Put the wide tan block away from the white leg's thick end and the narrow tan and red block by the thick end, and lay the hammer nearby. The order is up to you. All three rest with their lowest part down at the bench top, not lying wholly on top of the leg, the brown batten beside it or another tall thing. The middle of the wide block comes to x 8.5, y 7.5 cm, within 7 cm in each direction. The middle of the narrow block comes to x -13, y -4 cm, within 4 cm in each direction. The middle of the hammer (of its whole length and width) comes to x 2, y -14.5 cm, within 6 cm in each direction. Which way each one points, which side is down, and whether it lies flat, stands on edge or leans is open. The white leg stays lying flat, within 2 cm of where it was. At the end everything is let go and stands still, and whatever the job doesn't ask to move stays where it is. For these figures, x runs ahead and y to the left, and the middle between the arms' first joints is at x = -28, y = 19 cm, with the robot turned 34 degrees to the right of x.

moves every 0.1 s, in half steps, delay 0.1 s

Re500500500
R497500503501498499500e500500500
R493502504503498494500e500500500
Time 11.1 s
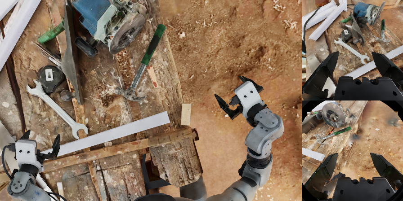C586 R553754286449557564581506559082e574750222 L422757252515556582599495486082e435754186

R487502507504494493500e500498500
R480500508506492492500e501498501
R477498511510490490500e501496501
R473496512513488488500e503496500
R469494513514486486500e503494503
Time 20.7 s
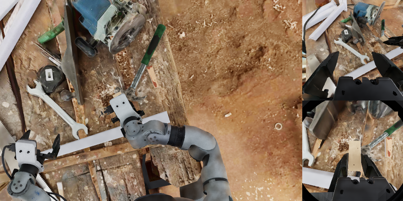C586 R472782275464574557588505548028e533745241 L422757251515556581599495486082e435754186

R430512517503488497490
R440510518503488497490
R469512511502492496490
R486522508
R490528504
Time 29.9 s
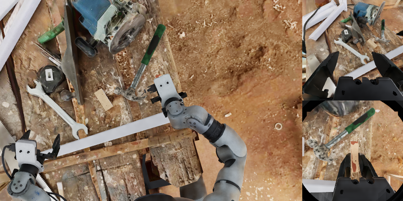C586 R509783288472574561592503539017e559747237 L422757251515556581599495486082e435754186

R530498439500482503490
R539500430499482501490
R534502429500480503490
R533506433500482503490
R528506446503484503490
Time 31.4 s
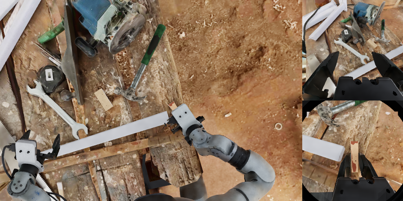C586 R519791269459573555583504555017e576748221 L422757251515556581599495486082e435754186

R510520496499500499514
R511516497499500499510
R511512497497502497507
R510512496
R509510495
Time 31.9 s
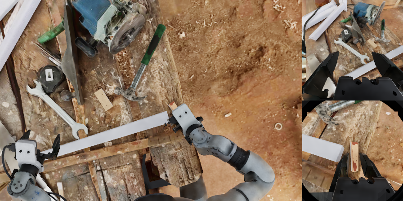C586 R520792269459572555583504556026e576749221 L422757251515556581599495486082e435754186

R507510493
R504510493
R504508496
R503506497
R502504496
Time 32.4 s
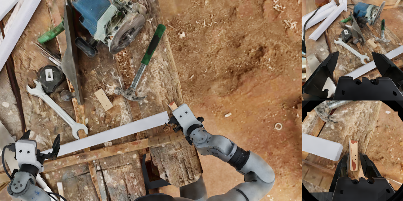C586 R520793269460573555583504555026e576749221 L422757251515556581599495486082e435754186

hold
hold
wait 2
R504472493
R509444486
R504422496500508508513
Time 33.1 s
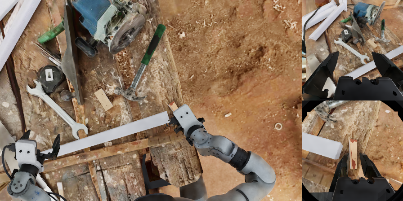C586 R522789268461574555584504555026e576748221 L422757251515556581599495486082e435754186

R495416513501516516513
R485438536502526523507
R477462555504530524500
R476482564501536524500
R480490566498536521500
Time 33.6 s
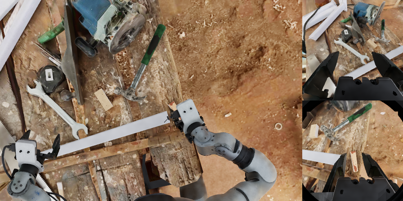C586 R518777275461566564591516539038e574747224 L422757251515556581599495486082e435754186

R477496560495536521500
R477498560494538520500
R473500556492538518500
R472500554491538517500
R468504550488538514500
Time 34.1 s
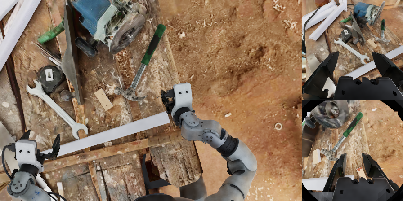C586 R511777288468565570594533512038e562753230 L422757251515556581599495486082e435754186

R465504547487538512500e420516523
R462506539486538508500e415512520
R460506533486540505500
R465502525486538500500
R466502513487532498500
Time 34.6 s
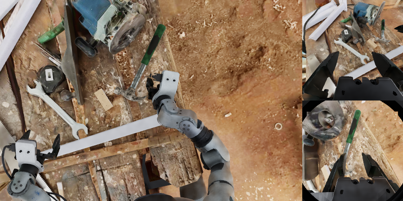C586 R501779295483571568589540480038e545755234 L422757251515556581599495486082e435754186

R472500508490526496500
R481498507496516496500
R484494504499512496500
R483492500499510496500
R476490498499508496500
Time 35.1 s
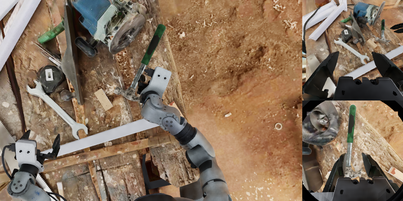C586 R497780294493577564586537464038e535753236 L422757251515556581599495486082e435754186

R480490499500508494500
R480490499500508494500
R480488499502508496500
R482488501502506496500
R487488501
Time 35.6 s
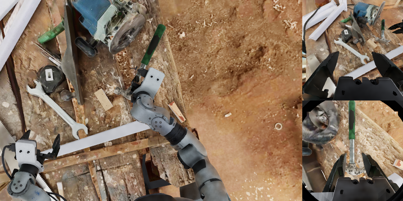C586 R494780293500579561584534457038e530752236 L422757251515556581599495486082e435754186

R491488503
R493488504
R491488503
R490488504
R490486504504498499500
R491490503
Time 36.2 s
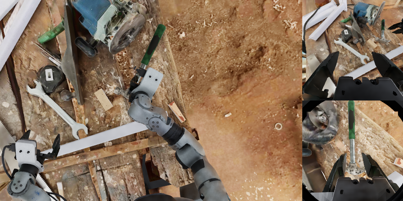C586 R493779294501579562584533456038e529751236 L422757251515556581599495486082e435754186

R496496501
hold
hold
R498522510501496501500
R497548517
R498560521500496500500
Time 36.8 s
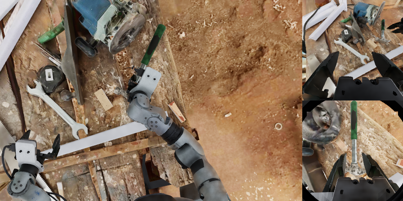C586 R492782295499578563584535459038e527750237 L422757251515556581599495486082e435754186

R502560520
R498546516
R498540513
R498528510
R501522507
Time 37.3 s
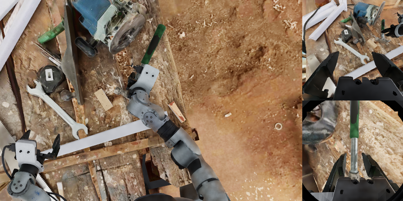C586 R491792298499578562585534459038e525748237 L422757251515556581599495486082e435754186

R501518504501500499462
R500520500499500499462
R501500499499500499477
R503484497496500498482
R502458496497498500482
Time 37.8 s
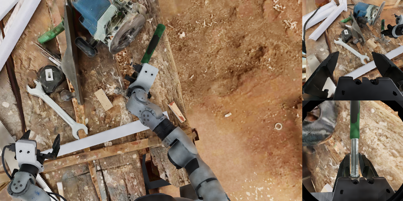C586 R491793299500578562585533460019e523746237 L422757251515556581599495486082e435754186

R500434500500500503482
R494440508504500504490
R488456511506498506490
R491476508504500504490
R491480508506500506490
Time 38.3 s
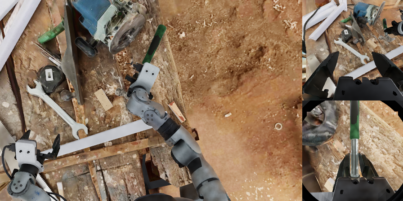C586 R492787298501580560586530458019e525747238 L422757251515556581599495486082e435754186

R491478511507500504490
R491478511507500504490
R494484508504500504490
R497490506
R498492504
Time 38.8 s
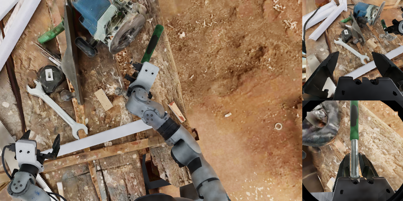C586 R491785299500579561585532459019e525747238 L422757251515556581599495486082e435754186

R497496503
hold
hold
hold
hold
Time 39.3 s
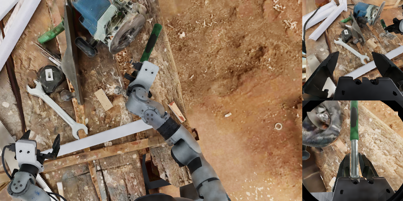C586 R491784299499578562585533459019e526747238 L422757251515556581599495486082e435754186

R517502495500506500490
R530502491500514500490
R547506488500520500490
R551510490501522499490
R541508494500518497490
R523514498501510499490
